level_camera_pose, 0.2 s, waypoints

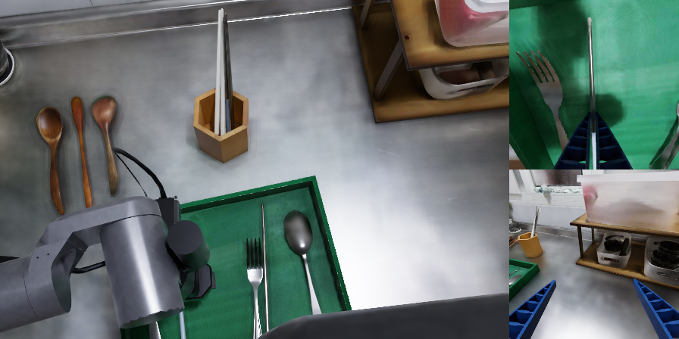R 422 637 157, -47 25 85, 88 1 48, 101. L -114 819 78, 0 100 0, 99 0 13, 5. Camera 841, 0 95 32, 100 0 0
R605659289453525585588501548101 L472705269500600500599500513005

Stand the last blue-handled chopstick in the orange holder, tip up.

L471701270500600500599500513000
